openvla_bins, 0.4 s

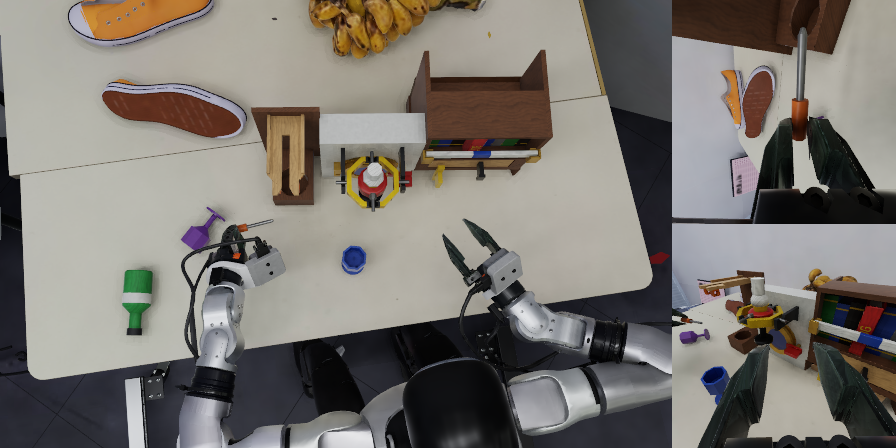R 192 14 917, -59 -77 24, 81 -58 11, 38. L -173 13 1002, 1 -68 73, 19 72 67, 13. Camera 1106, 0 -20 -98

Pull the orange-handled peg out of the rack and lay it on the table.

128 128 128 128 128 128 122 139 149 141 74 138 110 0
